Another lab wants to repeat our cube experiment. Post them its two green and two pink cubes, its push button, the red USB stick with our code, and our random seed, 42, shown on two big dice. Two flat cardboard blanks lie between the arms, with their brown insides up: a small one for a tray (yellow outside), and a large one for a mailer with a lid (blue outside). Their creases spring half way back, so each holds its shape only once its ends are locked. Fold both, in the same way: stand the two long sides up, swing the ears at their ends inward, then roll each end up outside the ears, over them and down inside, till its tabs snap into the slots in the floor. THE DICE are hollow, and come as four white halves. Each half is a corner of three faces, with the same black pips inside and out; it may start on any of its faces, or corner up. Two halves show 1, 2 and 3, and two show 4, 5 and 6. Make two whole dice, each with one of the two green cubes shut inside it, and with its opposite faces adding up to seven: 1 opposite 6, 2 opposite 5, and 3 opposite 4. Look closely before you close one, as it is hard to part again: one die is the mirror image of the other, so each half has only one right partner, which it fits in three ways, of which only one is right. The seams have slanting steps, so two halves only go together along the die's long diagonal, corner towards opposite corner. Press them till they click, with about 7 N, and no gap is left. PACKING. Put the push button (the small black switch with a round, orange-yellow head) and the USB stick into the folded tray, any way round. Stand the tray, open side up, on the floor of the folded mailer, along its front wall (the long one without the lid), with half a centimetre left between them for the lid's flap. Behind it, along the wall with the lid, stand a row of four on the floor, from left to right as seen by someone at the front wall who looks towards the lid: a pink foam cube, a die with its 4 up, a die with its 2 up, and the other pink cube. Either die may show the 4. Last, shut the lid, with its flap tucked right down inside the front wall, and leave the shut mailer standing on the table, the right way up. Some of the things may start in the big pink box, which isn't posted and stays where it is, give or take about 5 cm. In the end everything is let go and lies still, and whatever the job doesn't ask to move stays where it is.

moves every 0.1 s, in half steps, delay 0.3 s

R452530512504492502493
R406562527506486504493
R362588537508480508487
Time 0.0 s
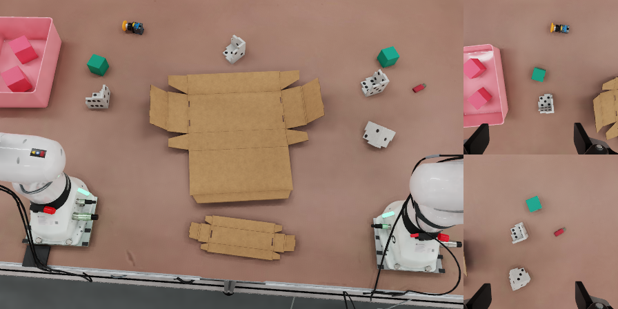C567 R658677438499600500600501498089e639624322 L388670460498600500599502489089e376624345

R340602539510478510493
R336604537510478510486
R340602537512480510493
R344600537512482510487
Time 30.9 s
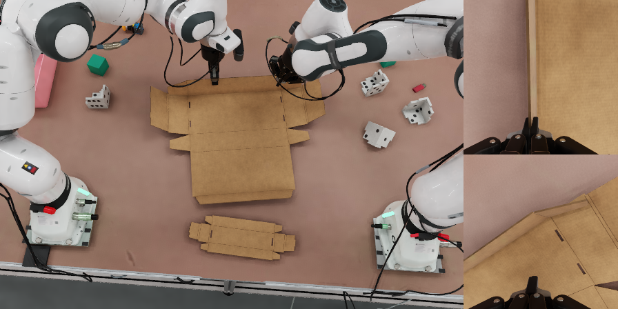C567 R543763423476597500586521453000e622633348 L491782436501598478506478403004e410653386

R494504504
R494504504
R494502504
R494500506
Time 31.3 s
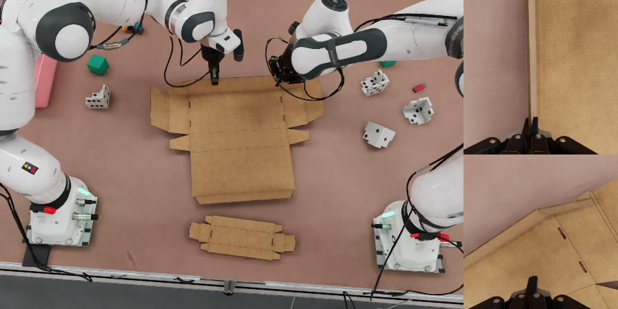C567 R542763422474597499586522455000e622633349 L491782435501598478506478403004e410653386

R494498506
R496498504
hold
hold
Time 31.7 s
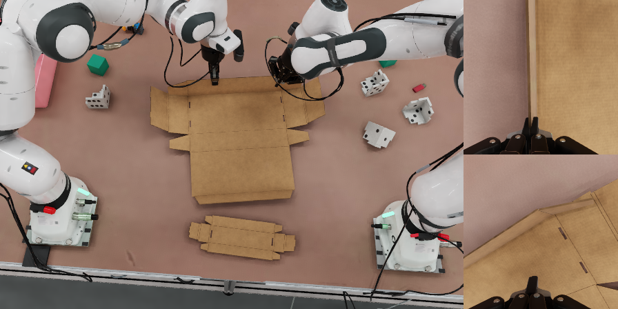C567 R542763422474597498586522455000e622633349 L491782435501598479506478403004e410653386

hold
R518494512 L498496500
R534488526 L498492500
R550482538 L486486500500490500496
R558478544 L472478498500482500496
R560476547 L454478496500466500496
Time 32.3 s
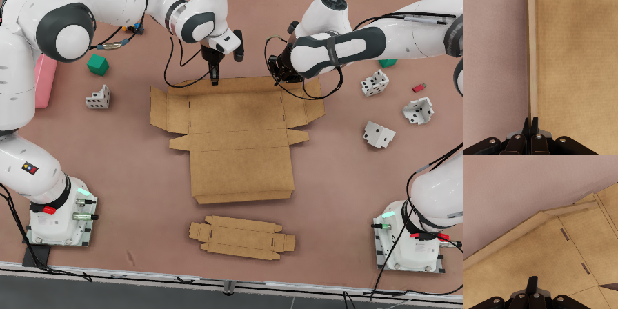C567 R541763423474596499586523455000e622634350 L491782436501598479505479402004e410653386

R560476545 L440480493500452500496
R556478550500496498514 L434482485498442498496
R552480552498492500508 L434482479496438496496
R544484550498490500512 L438482471496436496496
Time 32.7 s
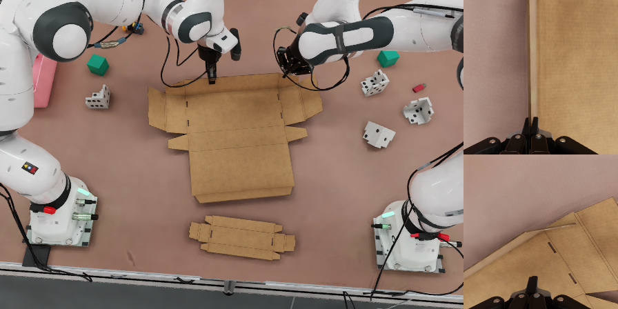C567 R549761431473596498586523455000e625634351 L487782437501598480512480403004e409651385

R536490550498490502500 L444482466498436496496
R526498550498490502512 L452482464498436496496
R522502548498488502507 L458482462498436496496
R518506548496486502514 L464482460498434496496
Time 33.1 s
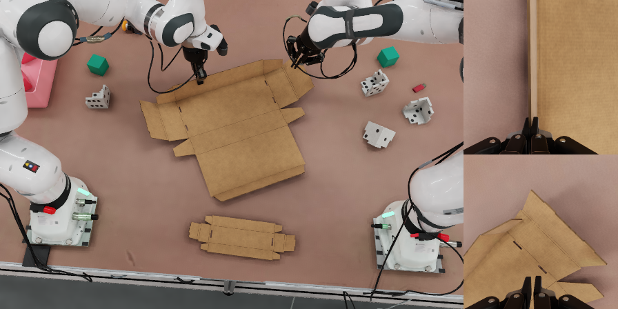C567 R556758437473596497588523458008e627634352 L478782436506598481534481408004e404646382

R518506550496486502508 L466482460498434496496
R518506552498486502516 L472482458498434496496
R520508554498486502509 L476482458498436496496
R520508554498484500516 L484482458498436498496
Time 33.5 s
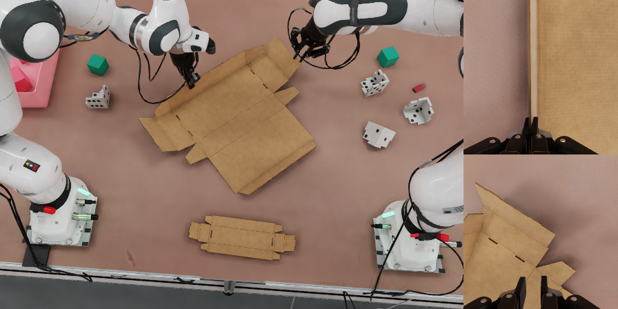C567 R560757444471596495589525463020e629636356 L470782432511598484558481421004e400640377

R520510554498484500509 L492482458498436498496
R520510556498482498517 L502482458498436498496
R522512556498482498509 L508482456498436496496
R522514556498482496517 L514482458498436496496
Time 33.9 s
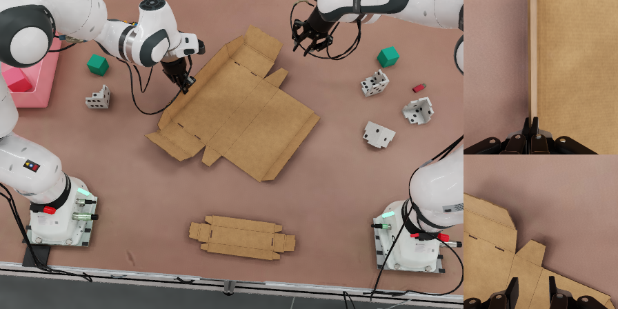C567 R562757451468594491591528470041e631640362 L465782426516598489580481443004e398636371

R524514556500482496509 L516482460498436496496
R524514558500482496517 L522482464498436498496
R524514556500482496509 L528482466498436498496
R524514556498482496517 L536482468498434496496
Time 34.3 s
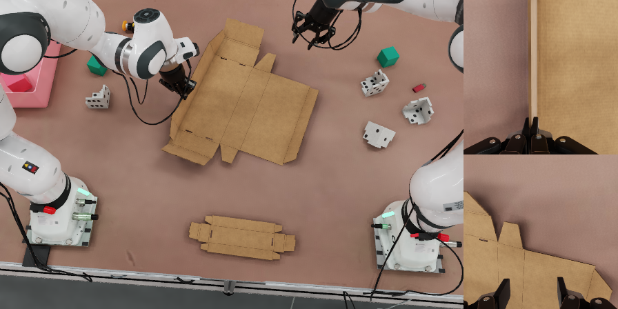C567 R563757458466593487592530477058e632645368 L465782420519598494593480468004e398634366

R524514558498482496509 L540484470498436496496
R524514558500482496517 L546484472500436496496
R523516560500482496509 L548486476500436498496
R518514544500488494508 L554486480498438498496
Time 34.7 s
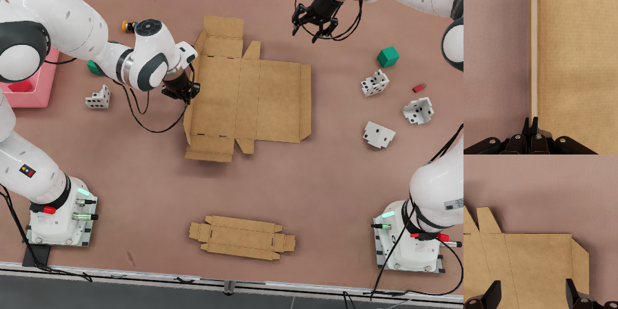C567 R565758465465592483593532485076e633651374 L469781415520598499598480496004e399633362

R514514530500492492500 L558488486498438498496
R512512518502496492500 L566490491498438498496
R510510508502496490500 L572492499498438498496
R510508504502496490500 L582494507498438498496
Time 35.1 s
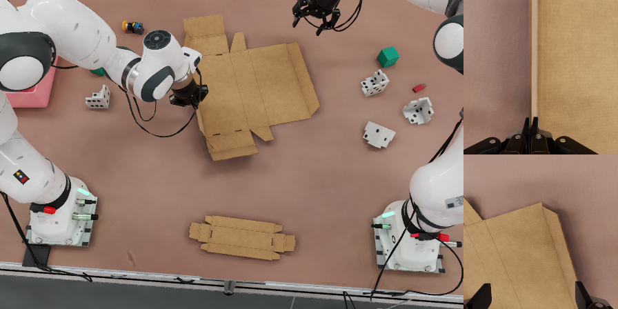C567 R567758471464591480593534491089e634657379 L475781412520598505596480521004e402633359

R510506502502496488500 L588500513498440500496
R508506502502498490500 L594508519498440500496
R504506502502500494500 L596512525498440502496
R504506502 L600516531498438502496
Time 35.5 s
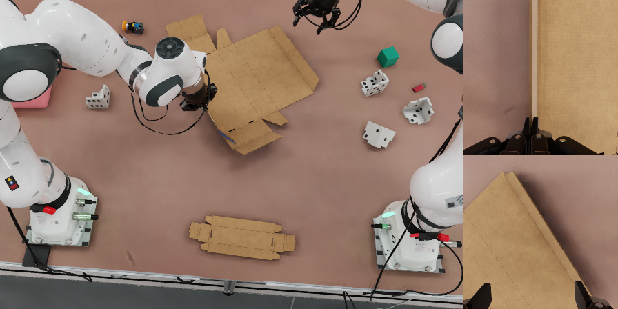C567 R568759473465591479594534492089e633659381 L484778409519598511584478550004e407633355

R504504502 L602516537498438502496
R502502502 L604516543498438502496
L604516547498438504496
L604518553498438504496
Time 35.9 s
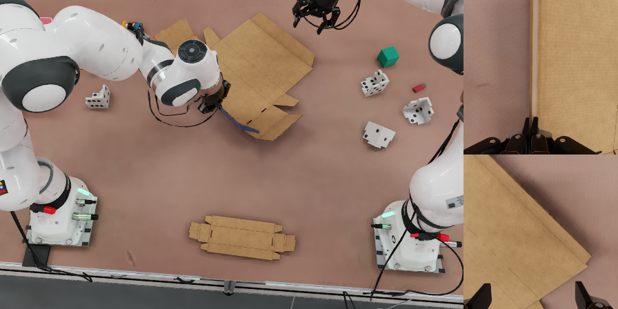C567 R568759473468592479595532495089e632659381 L494778409516598515569478569004e413636353

L602518555500442504496
L582518545500456502496
L574518541500460502496
L564518537498464502496
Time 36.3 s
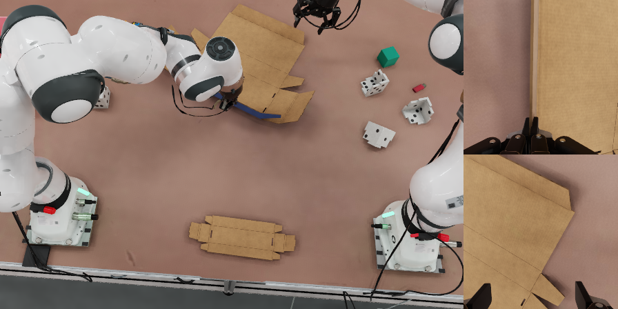C567 R569760473468593479595531493089e632659381 L509777415510598519543479588004e424642351

L560516533496464502496
L556514530496468500496
L546516520496476500496
L540518514496478500496
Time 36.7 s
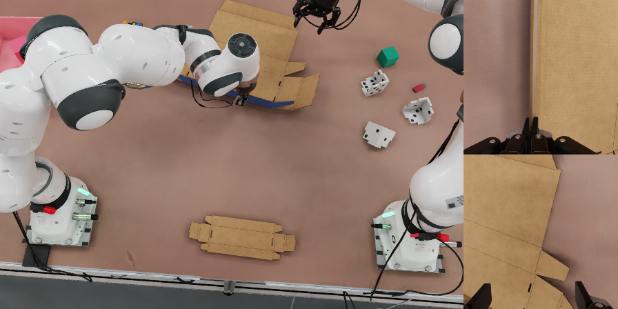C567 R568760473468593480595531493089e632659381 L517778420506597521528478593004e431649352

L536520510496480500496
L534522508496480500496
L534524508496480500496
L534524508496480500496
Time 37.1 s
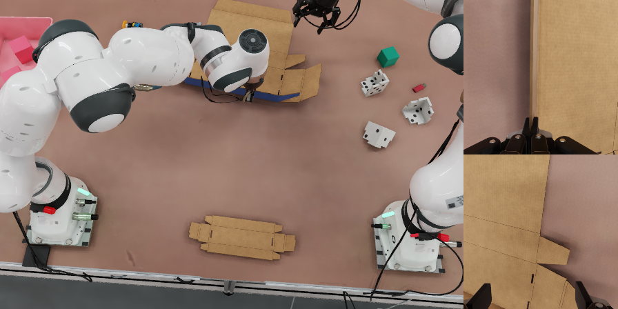C567 R568760473468593480595531493089e632659381 L522778424504597522519477595004e435653353

L534524508494480500496
L530524504494484500496
L524522502494486500496
L520520498496488500496
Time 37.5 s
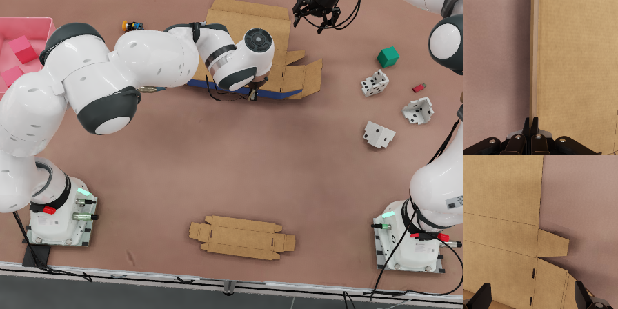C567 R568760473468593480595531493089e632659381 L524779426503597523514477596004e437655353

L518518498496490500496
L516516496496490500496
L516516496494490500496
L514514496496492500496
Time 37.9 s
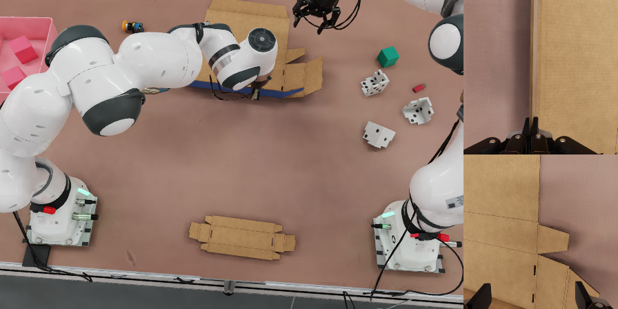C567 R568760473468593480595531493089e632659381 L526780427503597523512477597004e438657353

L510512498
L506508500
hold
hold
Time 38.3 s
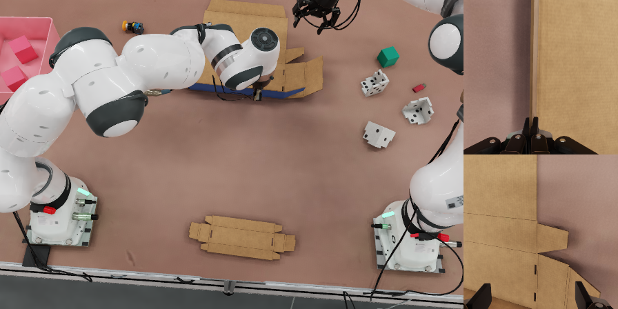C567 R568760473468593480595531493089e632659381 L527781426502598521508479597004e439659353

L498494500
L498494500
L498494500
L498494500
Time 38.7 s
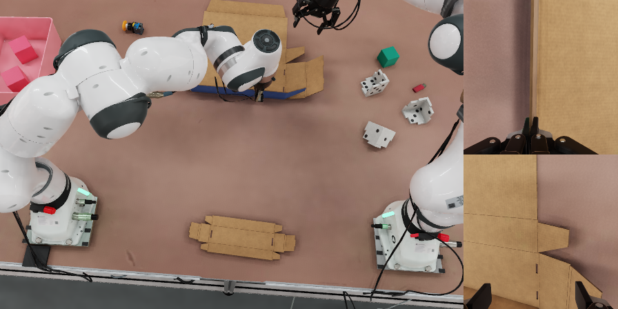C567 R568760473468593480595531493089e632659381 L528782426502598521507479598004e440661353

L498494500
L498494498
L498496498
L498496498
L498496498
L498496498
L498496498
L498496498
L498496498
L496498498
L496500498
L496500498
L496502498
L496502498
R498532504500502498500 L496502498500500500514
